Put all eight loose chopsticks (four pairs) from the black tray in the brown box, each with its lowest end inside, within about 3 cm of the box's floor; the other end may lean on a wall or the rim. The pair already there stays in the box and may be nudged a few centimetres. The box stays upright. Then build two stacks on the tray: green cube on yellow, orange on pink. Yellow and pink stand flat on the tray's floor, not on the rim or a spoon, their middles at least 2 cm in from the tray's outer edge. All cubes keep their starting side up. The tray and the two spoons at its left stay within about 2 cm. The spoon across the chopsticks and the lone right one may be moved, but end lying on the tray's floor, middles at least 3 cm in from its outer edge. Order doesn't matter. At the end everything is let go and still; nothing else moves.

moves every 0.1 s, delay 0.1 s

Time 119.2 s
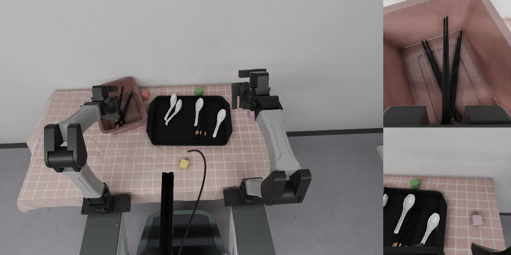C561 R554686383494568573600500508073 L408733392500582557600500501010

L495510492
L495505493
L495504493
L495504494
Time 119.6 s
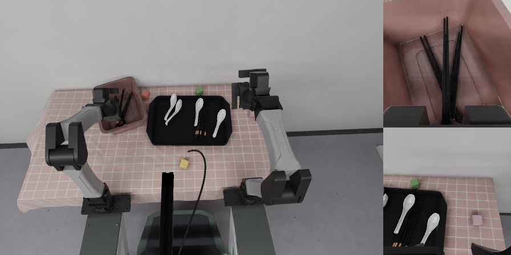C561 R554686383494568573600500508073 L408734392500583556600500501010

L495504493
L496503494
L498500497
L499497500
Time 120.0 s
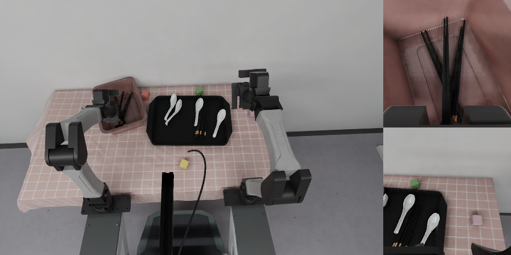C561 R554686383494568573600500508073 L407736390499584555600500501010

L499496501
L500496501
L500496501
L500496501
L500496501
L500496501
L500497501
L500497501
hold
